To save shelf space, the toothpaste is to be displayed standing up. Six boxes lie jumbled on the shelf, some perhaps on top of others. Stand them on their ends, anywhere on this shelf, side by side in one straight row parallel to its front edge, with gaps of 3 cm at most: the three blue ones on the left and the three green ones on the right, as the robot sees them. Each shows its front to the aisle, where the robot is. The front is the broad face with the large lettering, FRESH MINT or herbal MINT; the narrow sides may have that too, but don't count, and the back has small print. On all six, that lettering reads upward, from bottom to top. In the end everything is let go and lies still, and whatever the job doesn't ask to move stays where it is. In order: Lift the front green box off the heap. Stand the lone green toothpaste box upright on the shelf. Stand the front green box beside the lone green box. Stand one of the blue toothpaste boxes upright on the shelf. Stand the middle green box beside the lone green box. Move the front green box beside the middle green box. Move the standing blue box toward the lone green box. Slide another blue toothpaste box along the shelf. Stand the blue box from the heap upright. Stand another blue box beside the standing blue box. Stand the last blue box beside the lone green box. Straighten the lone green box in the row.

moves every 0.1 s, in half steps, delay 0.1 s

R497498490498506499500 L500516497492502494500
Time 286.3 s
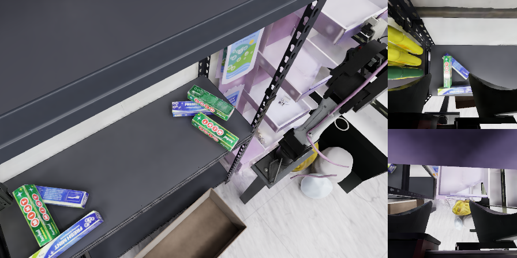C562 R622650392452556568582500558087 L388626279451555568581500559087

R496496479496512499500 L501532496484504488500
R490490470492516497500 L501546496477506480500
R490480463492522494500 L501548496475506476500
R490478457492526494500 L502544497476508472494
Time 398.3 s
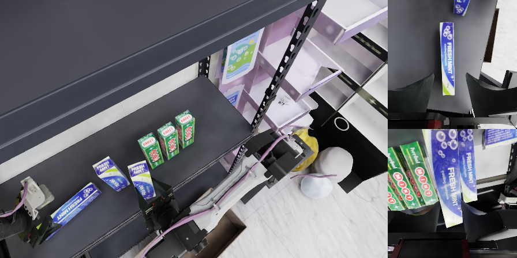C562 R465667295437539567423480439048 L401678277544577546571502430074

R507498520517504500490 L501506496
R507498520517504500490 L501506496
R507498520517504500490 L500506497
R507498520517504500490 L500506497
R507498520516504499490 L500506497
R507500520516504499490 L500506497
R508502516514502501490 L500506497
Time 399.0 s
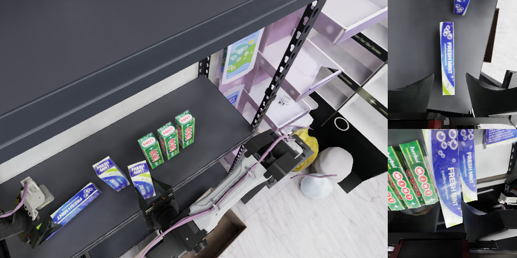C562 R465666295436538567423480439048 L401679277544577546571501430074

R508502516513502500490 L501504498
R508502513514502498490
R508498513511502498490
R506498515511502498490
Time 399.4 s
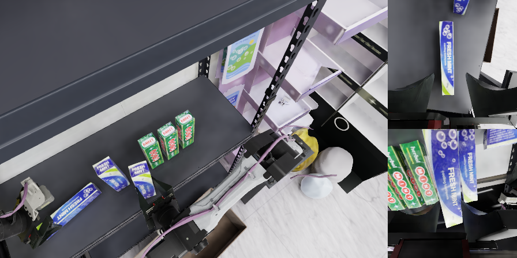C562 R465667295436537568423481439048 L401679276544577546571501430074

R506498515510502500490
R506498515510502500490
R508498513510502500490
R508498513510502500490
R508498513510502500490
R506498515510504500490
R499496524510504500490 L504524515
R493494532512504501490 L507548530498498499500
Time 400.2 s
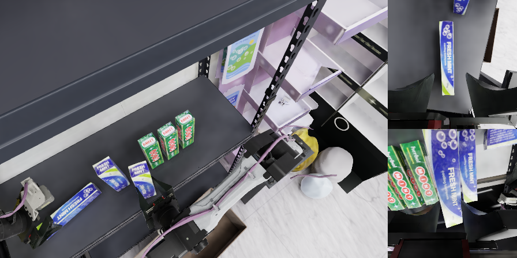C562 R465667295436537568424481438048 L400680278543577548571504430074

R485492544512504501490 L515562524492498497500
R481490558512506497490 L526562512489498494500
R479484567514506495490 L521550506492498497500
R478480566512504497490 L518542503491496498500
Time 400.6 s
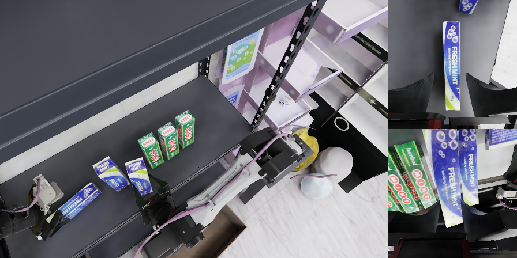C562 R460668300437536569423480439048 L402689282544576548571503430074

R482480561511502496490 L514534501493496500500
R485474556511502496490 L512528501493498500500
R487470550508502496490 L507518498493498500460
R489470544507500498490 L504512498494498501460
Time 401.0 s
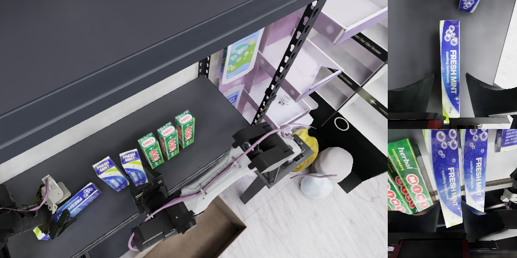C562 R456670307438535570422484439048 L404694283545576547572501430057

R496470535 L503506500496498502460
R505470526 L501504498496500502464
R508466519 L502504497495500504466
R508464519 L502504497496500502467
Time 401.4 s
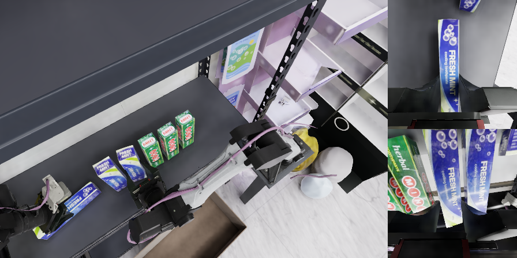C562 R454671309438535571422488438048 L404694283545576547572501430034

R508462519498504506490 L500492503496500502467
R508464519498504506490 L497478508
R508462519498504506490 L491450518
R507462518497504508490 L483426532
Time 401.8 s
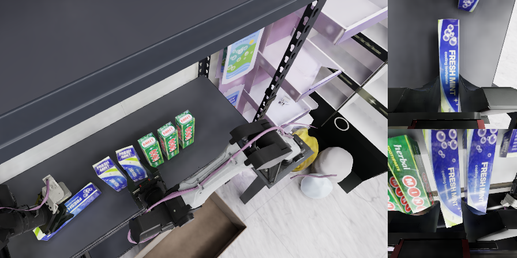C562 R455671309438535571422489438048 L404693281546577543572496431034

R507462518497504508490 L479428542507500508490
R507462518498504509490 L482428541510500507490
R507460518498504509490 L488436529505500506490
R507462518497504508490 L490436527506500505490
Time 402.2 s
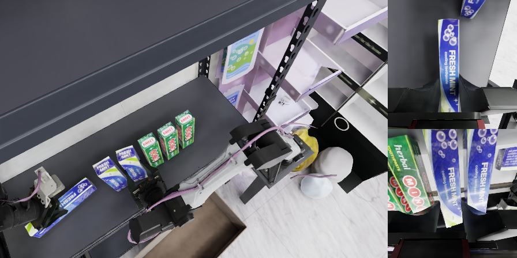C562 R455671309438535571422489438048 L402685284546578543572496431034

R507462518497504508490 L490438530508500506490
R507462518497504508490 L492444527508500506490
R507460518498504509490 L494448525506500505490
R507460518498504509490 L494452521506500505490
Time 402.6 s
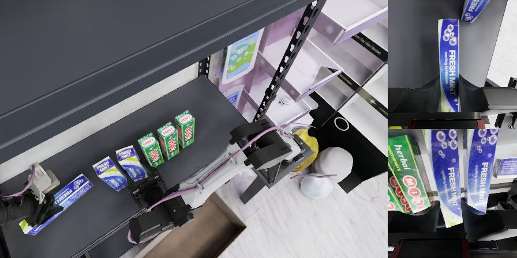C562 R455671309438535571422489438048 L401680286545578544572497431034

R507462518497504508490 L493452522506502505490
R507462518497504508490 L494454521506502505490
R507460518497504510490 L495454524508502506490
R507462518498504509490 L494462521506502505490
